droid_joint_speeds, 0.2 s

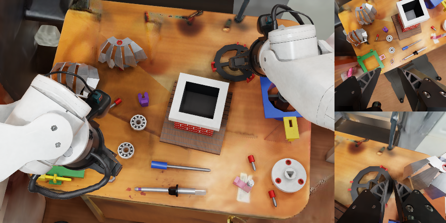R joints -36 -71 6 -36 83 27 -10, 594 -182 23, 50 9 -86, 16 -99 -1, 13. L joints 16 -34 12 -118 -117 47 49, 341 141 169, 18 -10 -98, -58 -81 -2, 42. Camera 95 19 924, 39 -1 -92, -2 -100 0

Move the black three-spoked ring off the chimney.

[0.00, 0.00, 0.00, 0.00, 0.00, 0.00, -0.01, 1.00, -0.22, -0.20, 0.34, 0.25, 0.45, 0.25, -0.55, 0.49]
